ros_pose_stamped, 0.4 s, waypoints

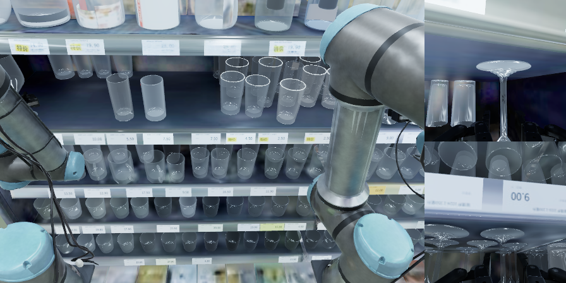R 446 -629 48, 90 13 -42, -14 99 0, 37. L 504 588 71, 93 32 -17, -33 95 0, 36. Camera -339 7 557, 78 -4 -62, -3 -100 2
right_pose: {position: {x: 0.4460, y: -0.6290, z: 0.0480}, orientation: {x: -0.062, y: 0.841, z: 0.037, w: 0.536}}
right_gripper: {position: 0.0366}
left_pose: {position: {x: 0.5040, y: 0.5883, z: 0.0707}, orientation: {x: -0.126, y: 0.755, z: 0.106, w: 0.634}}
left_gripper: {position: 0.0364}

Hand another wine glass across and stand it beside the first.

right_pose: {position: {x: 0.4800, y: -0.6227, z: 0.0310}, orientation: {x: -0.059, y: 0.842, z: 0.036, w: 0.535}}
right_gripper: {position: 0.0000}
left_pose: {position: {x: 0.4732, y: 0.5733, z: 0.0727}, orientation: {x: -0.123, y: 0.756, z: 0.104, w: 0.634}}
left_gripper: {position: 0.0372}
